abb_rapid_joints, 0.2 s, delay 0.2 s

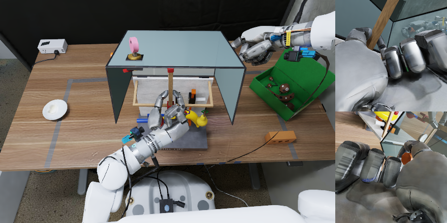R joints -28 -70 2 -129 29 -53 60, 451 -169 407, -34 60 -73, -89 6 46, 0, tips -53 -161 223, -54 -164 223, -28 -145 132, -7 -147 129, 13 -153 122. L joints 87 14 14 -147 -154 2 40, 410 -2 345, 85 -5 53, -6 -100 -1, 9, tips -63 157 214, -63 176 216, -33 152 123, -12 153 120, 8 160 113. Camera 33 31 868, 51 -3 -86, -7 -100 0
T_ROB_R: MoveAbsJ [-27.7,-70.4,2.0,-129.3,28.6,-53.0,59.8], vmax, fine, tool0;
T_ROB_R: g_MoveTo 0.0;
T_ROB_R: Set_thumb [-52.9,-160.5,223.0];
T_ROB_R: Set_index [-53.6,-164.3,222.8];
T_ROB_R: Set_middle [-28.2,-145.2,131.7];
T_ROB_R: Set_ring [-7.3,-147.0,129.1];
T_ROB_R: Set_little [12.6,-153.1,122.2];
T_ROB_L: MoveAbsJ [86.9,14.5,14.1,-146.8,-153.9,2.2,39.9], vmax, fine, tool0;
T_ROB_L: g_MoveTo 8.9;
T_ROB_L: Set_thumb [-62.7,157.2,214.3];
T_ROB_L: Set_index [-63.4,176.1,216.1];
T_ROB_L: Set_middle [-32.9,152.3,122.9];
T_ROB_L: Set_ring [-11.6,153.3,120.2];
T_ROB_L: Set_little [8.1,159.7,113.4];

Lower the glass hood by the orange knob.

T_ROB_R: MoveAbsJ [-27.6,-70.5,2.3,-129.2,28.3,-53.1,59.4], vmax, fine, tool0;
T_ROB_R: Set_index [-53.6,-164.2,222.7];
T_ROB_R: Set_ring [-7.3,-147.0,129.2];
T_ROB_L: MoveAbsJ [85.4,15.1,12.7,-148.6,-156.4,0.5,43.0], vmax, fine, tool0;
T_ROB_L: g_MoveTo 0.0;
T_ROB_L: Set_thumb [-62.8,157.2,214.3];
T_ROB_L: Set_index [-63.4,176.0,216.0];
T_ROB_L: Set_ring [-11.6,153.4,120.1];
